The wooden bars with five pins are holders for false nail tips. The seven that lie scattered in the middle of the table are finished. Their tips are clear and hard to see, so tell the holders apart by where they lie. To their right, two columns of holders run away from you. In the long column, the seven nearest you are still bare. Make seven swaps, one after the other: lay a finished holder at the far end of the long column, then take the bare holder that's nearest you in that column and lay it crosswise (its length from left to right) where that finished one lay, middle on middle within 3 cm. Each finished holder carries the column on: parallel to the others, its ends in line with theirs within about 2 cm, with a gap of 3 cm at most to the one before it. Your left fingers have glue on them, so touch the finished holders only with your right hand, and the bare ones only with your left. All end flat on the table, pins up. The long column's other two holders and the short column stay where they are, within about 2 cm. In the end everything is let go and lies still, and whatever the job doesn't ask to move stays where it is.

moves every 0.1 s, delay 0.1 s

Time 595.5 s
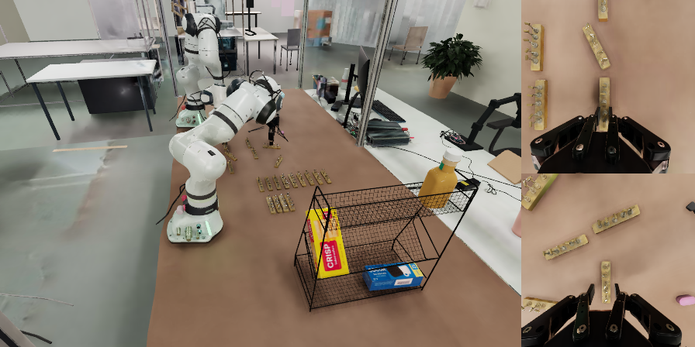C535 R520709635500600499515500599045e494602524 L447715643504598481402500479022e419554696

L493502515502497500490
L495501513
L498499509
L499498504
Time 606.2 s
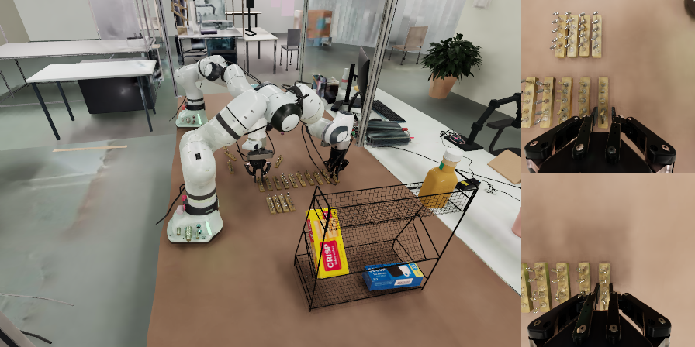C535 R600717556499600500598501520025e516595490 L502715542504597475402499480034e449615661

R500487500500501500506 L503504496
R499476498 L502503497500500500466
R497467496 L501501498500500500466
R494460495 L501500500500500500469
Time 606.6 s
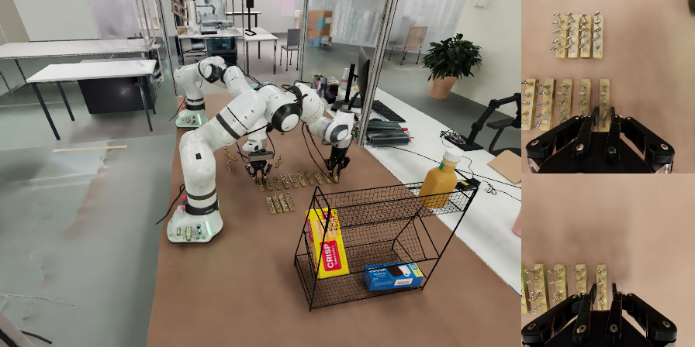C535 R602714558501600501598498520035e516594491 L503716541505597474402500480027e448616660

R490457494499501503500 L500499501500500500478
R487466493499501504500 L499494502501501500478
R485476494499501504500 L499488502501501500478
R484486493499501505511 L499476502
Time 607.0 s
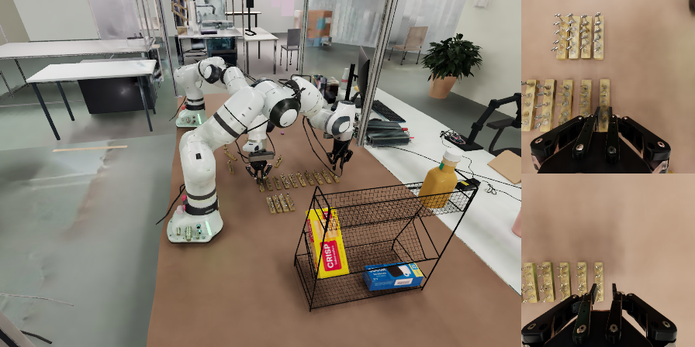C535 R604705558504600501598496520035e514591490 L503716540506596474402500480022e448617660

R483492493499501505511 L498466503
R483494493500501505509 L497459508
R484495494500501505500 L496456514
R484495494500501505500 L496464532502501503490
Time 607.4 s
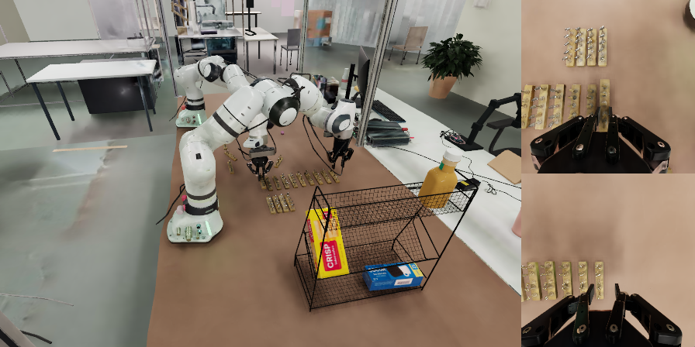C535 R604703558504600500598496520046e514590490 L506709539508596473402502479022e448614660

R484495494500501505500 L496474549502500504490
R486494494500501504500 L498485572502500504490
R490494494 L499491587502500504490
R492496496 L497494598502500503490
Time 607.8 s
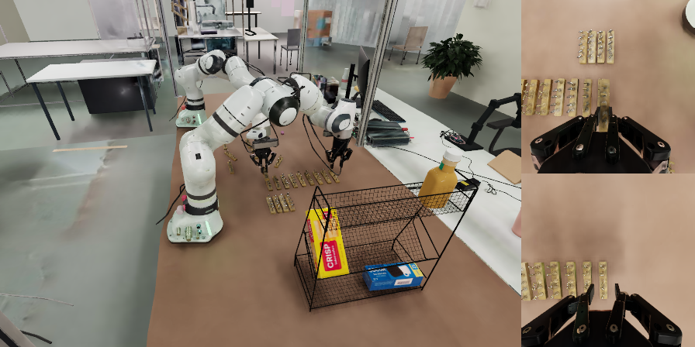C535 R602703558500600500598500519046e513589490 L510702548508596473402502478022e451604667

R493498498 L495494604502501503490
R484501504500497500500 L492493606502501502490
R474502509500494500500 L489492606
R456502517500490499500 L488491605
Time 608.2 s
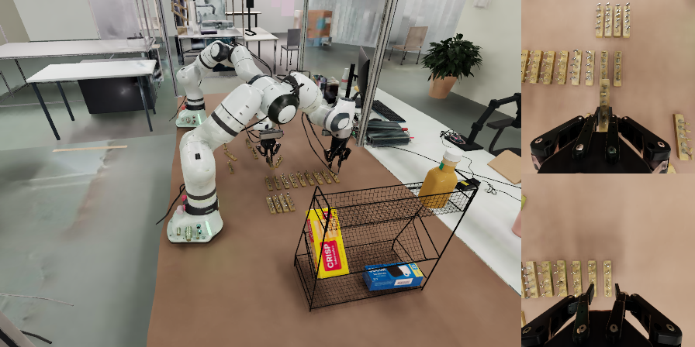C535 R599701557499600500598501519046e512587489 L516703570508596474403501477022e456592681

R443501523501486498500 L487491604
R431500527501483497500 L488492602
R425499528500480496500 L488492601500501502490
R422499527500479495500 L488493598
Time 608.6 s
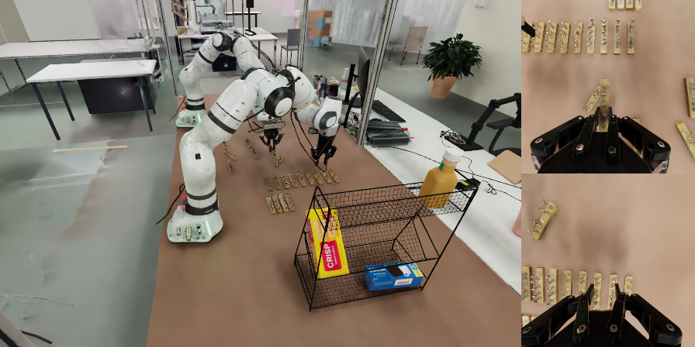C535 R583702563495600500596504528046e508581489 L520702598508596475403502477022e456580698

R422498527501479495500 L488493596
R425498526501480495500 L486496584501500502490
R428498525501480495500 L485499573
R442498523502482495500 L481506551
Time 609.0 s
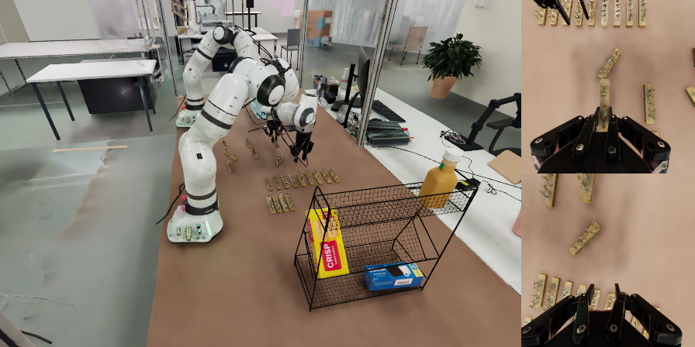C535 R553702573495600498588505548046e498572491 L525702628507596474403501476022e453573714

R453498521502485495500 L479512533
R474498515503489495500 L478519517
R489498512503492495500 L480524509
R502498509503495496500 L483528506
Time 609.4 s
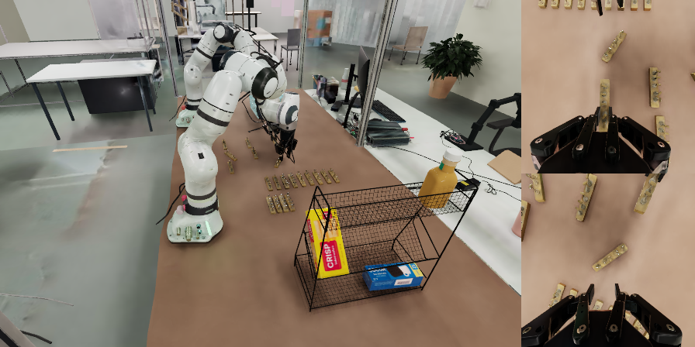C535 R536702577496600497581505559046e492567492 L524706638507597475403500475022e453572719

R508498509503496496500 L485530504
R509498510503497496500 L487526503
R510499510504497496500 L488520502
R509499510504497496500 L490512502
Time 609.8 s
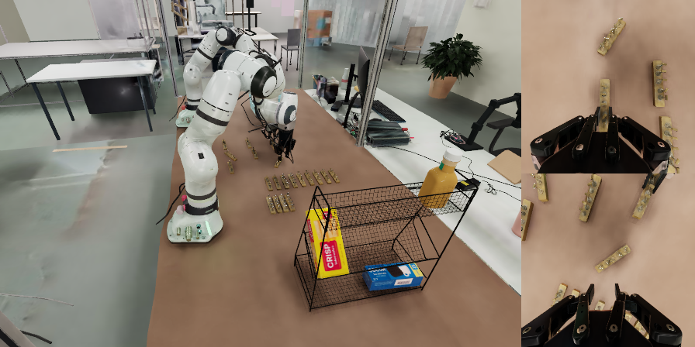C535 R534702577496600497580505560046e492567492 L522714638506597474403499476022e455575717

R509499510503497496500 L492505502
R508499507502498497500 L493502502
R506500505 L493500503
R504500504 L492501503
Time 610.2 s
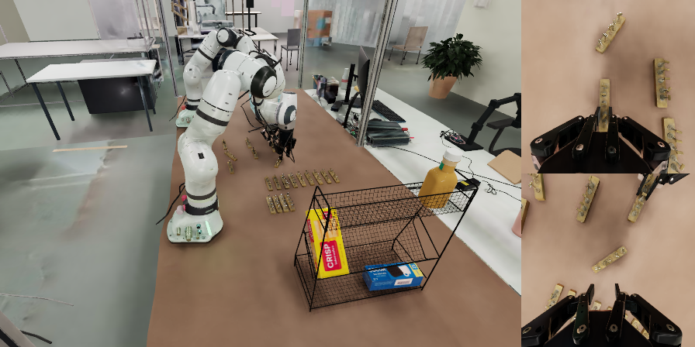C535 R536702579499600499579501561046e492567492 L522715638506596474403499476022e456577717

R502500503 L492501503
R501500503 L492501503
R501500502 L492500503
R501500502 L494499503
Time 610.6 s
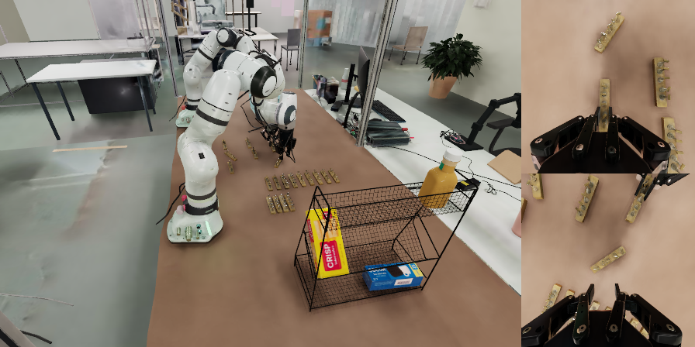C535 R536702579500600500579500562046e491567493 L521716638506596474403499477022e456577717

R502500501 L496498503
L497498503
L498498503
L499498503
